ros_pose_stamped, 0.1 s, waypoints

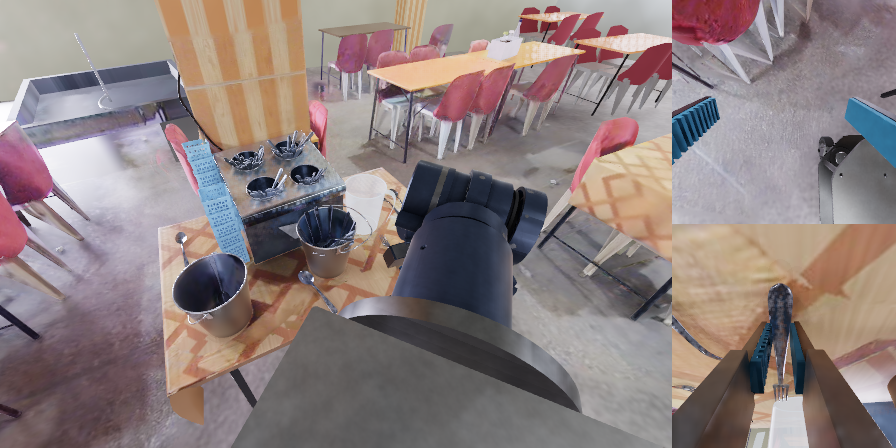R 169 -711 26, 25 -28 -93, 74 68 0, 14. L 334 420 34, 53 0 -85, 0 -100 0, 92. Base. Head -66 42. Camera 104 -71 764, 31 -67 -67, -91 -41 -1
right_pose: {position: {x: 0.1692, y: -0.7113, z: 0.0262}, orientation: {x: 0.395, y: 0.899, z: -0.078, w: 0.173}}
right_gripper: {position: 0.0137}
left_pose: {position: {x: 0.3343, y: 0.4203, z: 0.0345}, orientation: {x: -0.961, y: 0.000, z: -0.275, w: 0.001}}
left_gripper: {position: 0.0918}
base: {forward: 0.0000, left: 0.0000, turn_left: 0.000}
head: {pan: -1.160, tilt: 0.732}

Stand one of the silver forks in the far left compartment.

right_pose: {position: {x: 0.1591, y: -0.7115, z: 0.0401}, orientation: {x: 0.418, y: 0.889, z: -0.084, w: 0.168}}
right_gripper: {position: 0.0070}
left_pose: {position: {x: 0.3342, y: 0.4206, z: 0.0344}, orientation: {x: -0.962, y: -0.001, z: -0.274, w: 0.000}}
left_gripper: {position: 0.0916}
base: {forward: -0.0005, left: -0.0002, turn_left: 0.000}
head: {pan: -1.155, tilt: 0.732}
